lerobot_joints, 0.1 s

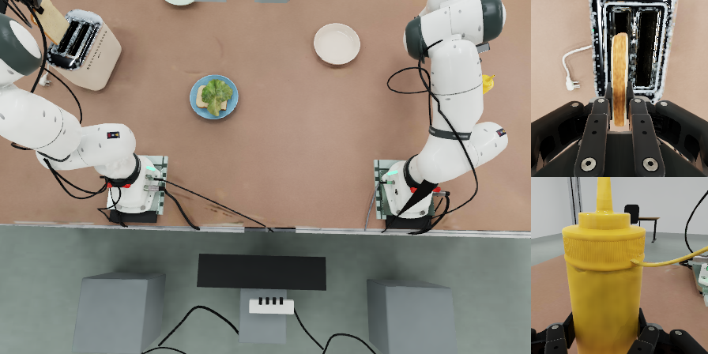R joints 27 52 -43 -109 -10 87 143, 304 -755 109, -92 -33 -23, -34 94 -1, 62. L joints 12 -3 16 -117 1 114 43, 477 776 328, 0 0 -100, -27 -96 0, 16. Camera -255 26 1172, 21 0 -98, 1 -100 0
{"right_j1.pos": 27.1, "right_j2.pos": 52.5, "right_j3.pos": -42.9, "right_j4.pos": -108.8, "right_j5.pos": -10.3, "right_j6.pos": 87.1, "right_j7.pos": 142.5, "right_grip.pos": 70, "left_j1.pos": 12.1, "left_j2.pos": -3.1, "left_j3.pos": 16.1, "left_j4.pos": -116.6, "left_j5.pos": 0.5, "left_j6.pos": 113.9, "left_j7.pos": 43.0, "left_grip.pos": 18}

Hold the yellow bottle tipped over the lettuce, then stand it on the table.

{"right_j1.pos": 28.3, "right_j2.pos": 49.5, "right_j3.pos": -43.8, "right_j4.pos": -110.9, "right_j5.pos": -10.6, "right_j6.pos": 86.1, "right_j7.pos": 142.4, "right_grip.pos": 25, "left_j1.pos": 12.2, "left_j2.pos": -3.1, "left_j3.pos": 16.2, "left_j4.pos": -117.3, "left_j5.pos": 0.6, "left_j6.pos": 114.4, "left_j7.pos": 43.0, "left_grip.pos": 18}
